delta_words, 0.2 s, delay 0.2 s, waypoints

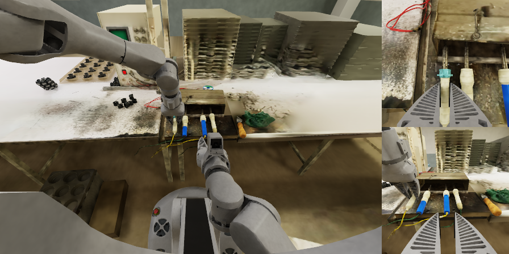R 68 470 445, -2 38 92, 100 0 2, 33. L -83 515 615, -2 93 37, 100 1 4, 20. Camera 544, 0 67 75, 100 0 0

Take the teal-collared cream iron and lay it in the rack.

R right 1 tipaway 0 open 1 L right 1 up 9 near 10 tipaway 0 close 20
